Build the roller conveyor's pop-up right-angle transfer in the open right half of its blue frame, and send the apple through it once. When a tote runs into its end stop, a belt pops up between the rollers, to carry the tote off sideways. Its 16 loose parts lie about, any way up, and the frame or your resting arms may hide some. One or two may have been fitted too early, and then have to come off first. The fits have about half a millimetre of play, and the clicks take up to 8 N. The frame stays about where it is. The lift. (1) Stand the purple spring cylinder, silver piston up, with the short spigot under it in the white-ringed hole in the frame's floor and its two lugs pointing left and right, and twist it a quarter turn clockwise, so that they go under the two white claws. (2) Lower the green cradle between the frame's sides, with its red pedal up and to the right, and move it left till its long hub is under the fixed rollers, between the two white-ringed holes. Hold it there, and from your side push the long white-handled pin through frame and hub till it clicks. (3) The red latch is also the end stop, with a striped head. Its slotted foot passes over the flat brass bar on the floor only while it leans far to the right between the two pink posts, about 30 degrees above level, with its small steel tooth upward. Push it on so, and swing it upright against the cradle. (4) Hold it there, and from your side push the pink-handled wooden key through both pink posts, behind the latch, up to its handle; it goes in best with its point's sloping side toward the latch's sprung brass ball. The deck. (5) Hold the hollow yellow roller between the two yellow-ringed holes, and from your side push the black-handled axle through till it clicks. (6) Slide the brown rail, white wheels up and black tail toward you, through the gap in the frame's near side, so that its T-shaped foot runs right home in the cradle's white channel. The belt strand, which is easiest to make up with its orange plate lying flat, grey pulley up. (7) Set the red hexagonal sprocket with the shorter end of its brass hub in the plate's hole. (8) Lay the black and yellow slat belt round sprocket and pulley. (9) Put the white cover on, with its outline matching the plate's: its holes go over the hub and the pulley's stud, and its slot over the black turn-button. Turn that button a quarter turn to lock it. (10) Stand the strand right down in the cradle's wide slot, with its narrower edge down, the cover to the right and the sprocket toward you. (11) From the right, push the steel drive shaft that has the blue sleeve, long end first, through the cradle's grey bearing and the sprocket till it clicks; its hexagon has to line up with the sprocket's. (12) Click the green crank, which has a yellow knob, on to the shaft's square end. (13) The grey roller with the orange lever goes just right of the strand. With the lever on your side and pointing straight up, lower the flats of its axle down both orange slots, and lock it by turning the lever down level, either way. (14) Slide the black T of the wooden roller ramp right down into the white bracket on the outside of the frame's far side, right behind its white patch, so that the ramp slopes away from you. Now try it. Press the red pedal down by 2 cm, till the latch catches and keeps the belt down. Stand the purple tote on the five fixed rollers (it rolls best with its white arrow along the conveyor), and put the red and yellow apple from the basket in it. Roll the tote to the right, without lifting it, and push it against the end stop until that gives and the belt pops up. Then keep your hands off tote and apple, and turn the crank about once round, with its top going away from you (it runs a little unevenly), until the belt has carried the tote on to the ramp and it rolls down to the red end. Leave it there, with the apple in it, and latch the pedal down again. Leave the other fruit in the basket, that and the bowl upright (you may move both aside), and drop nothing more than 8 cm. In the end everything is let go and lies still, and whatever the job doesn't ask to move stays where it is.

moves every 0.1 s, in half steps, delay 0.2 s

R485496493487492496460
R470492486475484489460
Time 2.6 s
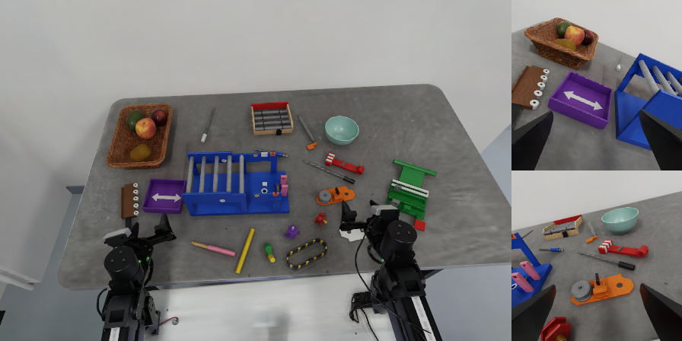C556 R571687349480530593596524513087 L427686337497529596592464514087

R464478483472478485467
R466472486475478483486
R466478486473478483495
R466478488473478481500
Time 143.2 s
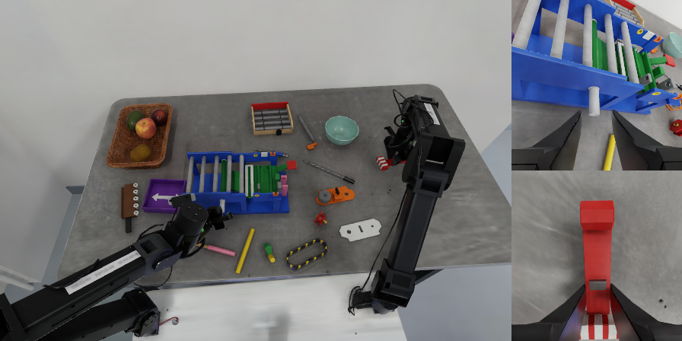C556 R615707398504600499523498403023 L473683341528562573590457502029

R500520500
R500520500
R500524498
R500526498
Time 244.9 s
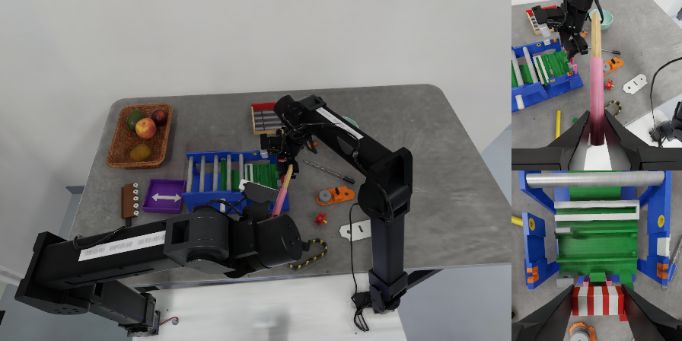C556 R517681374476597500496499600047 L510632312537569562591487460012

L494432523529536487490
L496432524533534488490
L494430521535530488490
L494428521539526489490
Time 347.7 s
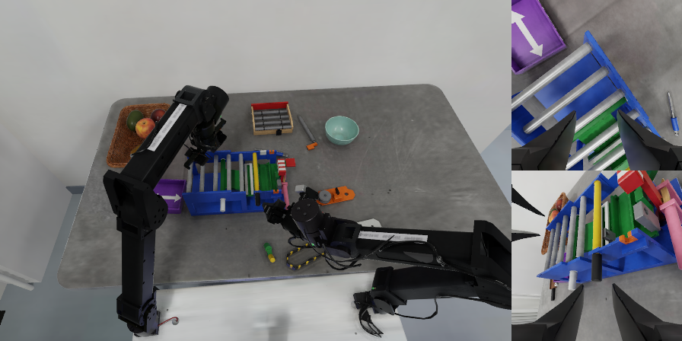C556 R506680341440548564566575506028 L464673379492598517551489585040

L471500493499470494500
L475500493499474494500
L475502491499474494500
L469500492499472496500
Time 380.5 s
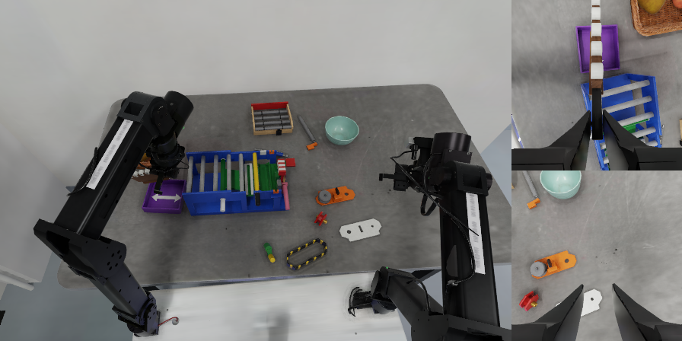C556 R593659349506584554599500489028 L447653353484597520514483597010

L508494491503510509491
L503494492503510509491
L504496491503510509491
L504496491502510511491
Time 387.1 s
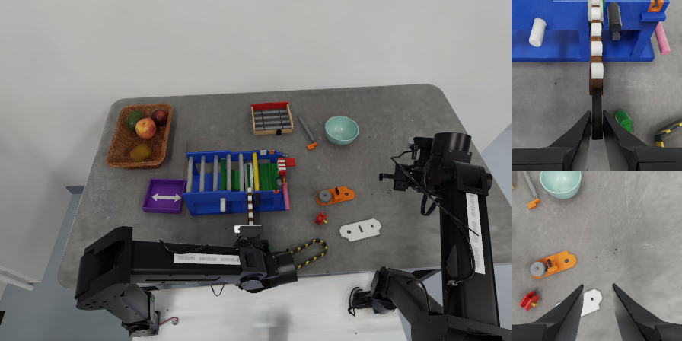C556 R593659349506584554599500489028 L497692322496572569600500506010

L501500504
L501500504
L501500504
L500500500
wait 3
L500496502
L500494502
L499494508
L498494514
L497494518
L500500500500500500491
L500500500500500500491
hold
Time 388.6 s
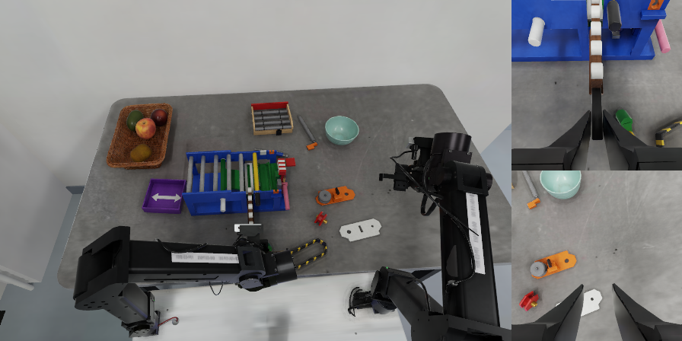C556 R593659349506584554599500489028 L497692323496573568600500505010

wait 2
L496496497
L496496499
L497496504
L497500508
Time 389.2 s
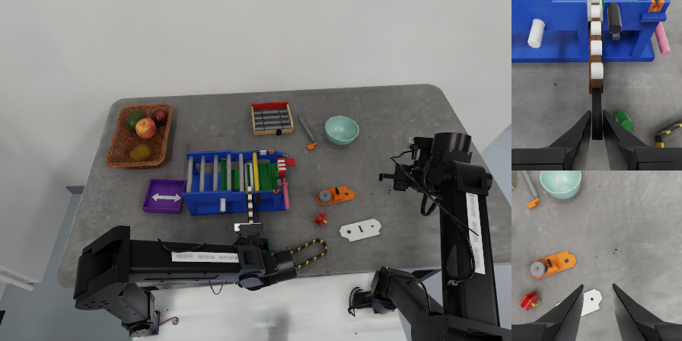C556 R593659349506584554599500489028 L497692323497573568600500505010

L498500510
L500500510
L500500512
L498498514
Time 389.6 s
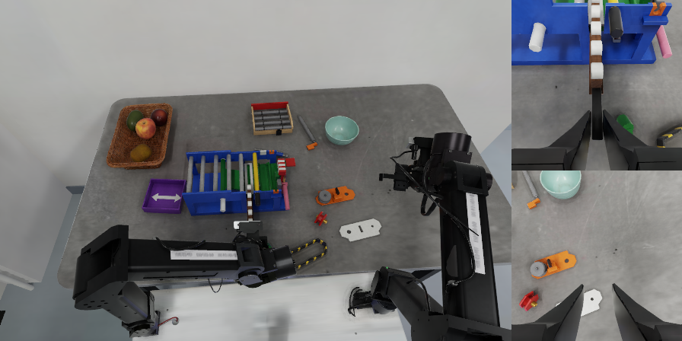C556 R593659349506584554599500489028 L497692324496573568600500505010

L499498508
hold
hold
hold
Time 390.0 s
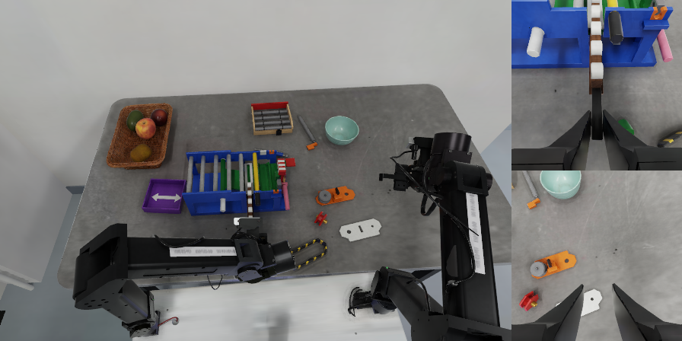C556 R593659349506584554599500489028 L497692326496573568600500505010

L499500506
L498500512
L498500512
L498500512
L499500514
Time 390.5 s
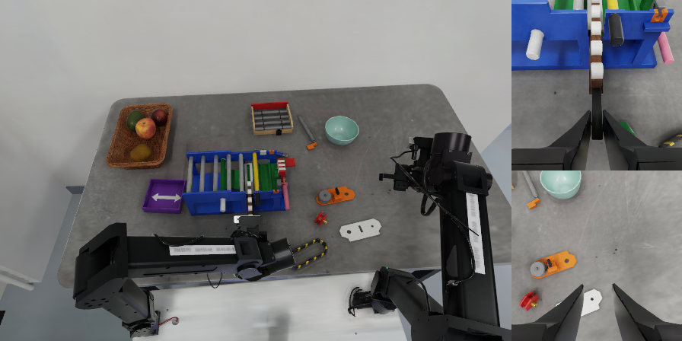C556 R593659349506584554599500489028 L497692327496573568600500505010

L499500514
L499500514
L499500514
L499500514
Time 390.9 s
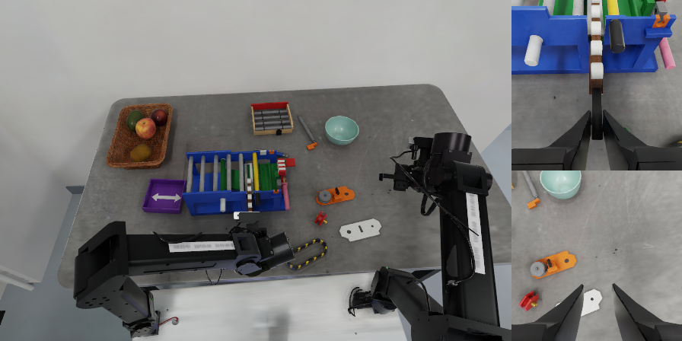C556 R593659349506584554599500489028 L496692330497573568600500505010

L499500514
L499500516
L499500514
L499500516502498500492
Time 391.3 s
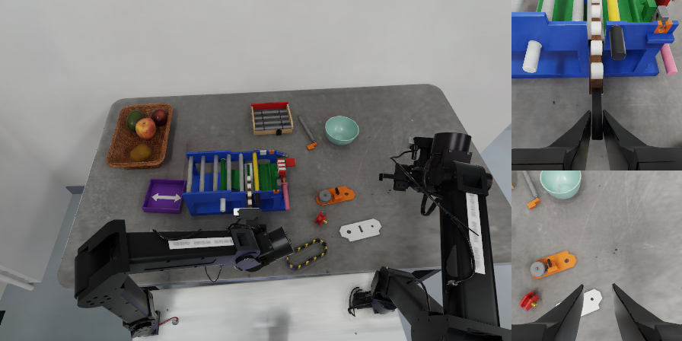C556 R593659349506584554599500489028 L496692332497573568600500505010

L498500520
L500500500500500500492
L500500500
hold
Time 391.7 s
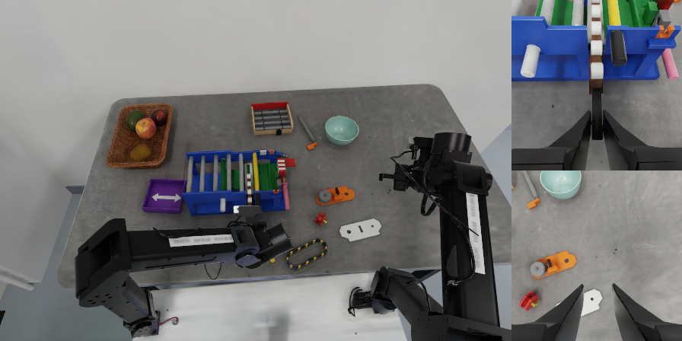C556 R593659349506584554599500489028 L496692334497573568600500505010

hold
L499500506
L500500512
L500500512
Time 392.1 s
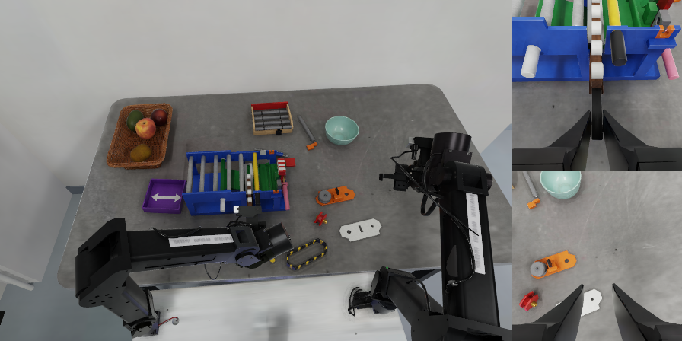C556 R593659349506584554599500489028 L496692334497573568600500505010

L499498516502498500491
L496494520506494499491
L496492520508494499492
L495490517506494501491
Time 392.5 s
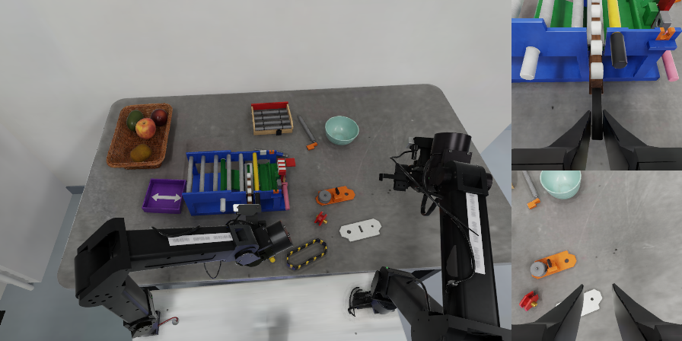C556 R593659349506584554599500489028 L496692335497573568600499505010

L494490519506496501492
L493490519506496501492
L494490519504498501492
L494490521
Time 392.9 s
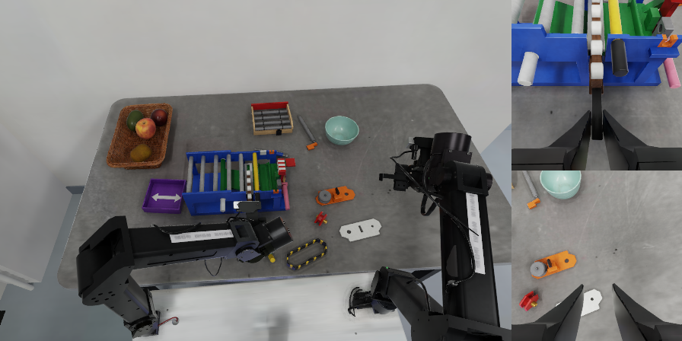C556 R593659349506584554599500489028 L496692337497573568600499506010

L494490519504500501492
L496490520502502500492
L498490522
L498492520
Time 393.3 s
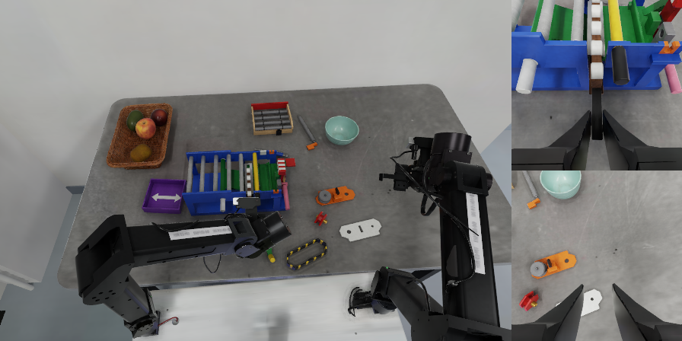C556 R593659349506584554599500489028 L496692339497574568600499505010

L499492518
L500500500500500500491
hold
hold
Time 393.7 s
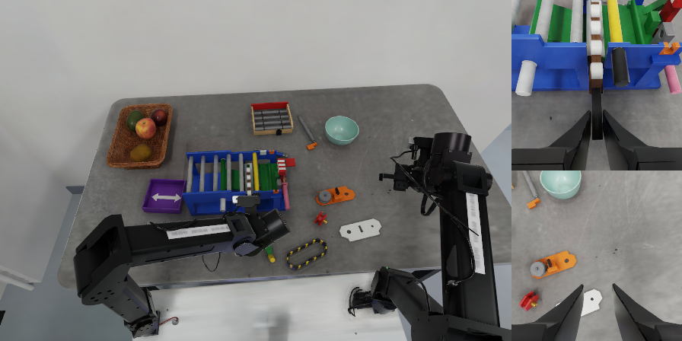C556 R593659349506584554599500489028 L496691340498574567600499505010

hold
L499500506
L500500512
L499498516
L498498520502498500492
L498496520
L500500500500500500492
L500500500
hold
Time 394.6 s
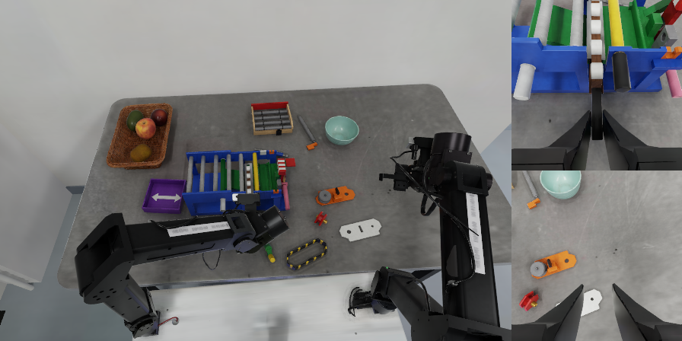C556 R593659349506584554599500489028 L496692341498575566600498505010

hold
L500500500500500500516
L500500500500500500516
L502500500500500500513
hold
